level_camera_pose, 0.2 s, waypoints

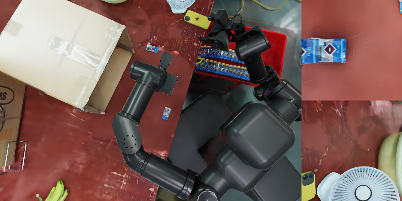R 256 1051 479, -70 59 41, 50 -2 87, 105. L 40 1089 197, 5 99 11, 92 0 -38, 27. Camera 1181, 0 100 10, 100 0 0
R564763370430559541550498587105 L510772299505599511592500462027

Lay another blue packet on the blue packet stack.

L511775302505599511592500462021
